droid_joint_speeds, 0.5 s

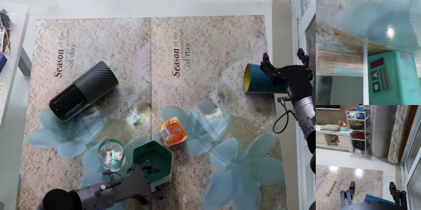R joints 10 9 3 -115 9 53 8, 567 -228 257, 94 14 -30, 15 -99 -2, 71. L joints -62 67 104 -120 122 -3 3, 338 41 107, 36 -79 -50, 91 42 -1, 31. Camera 121 43 1077, 38 0 -93, 0 -100 0

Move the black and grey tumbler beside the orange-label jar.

[0.00, 0.00, 0.00, 0.00, 0.00, 0.00, 0.00, 0.00, -0.18, 0.26, -0.08, 0.06, -0.11, -0.21, 0.32, 0.54]
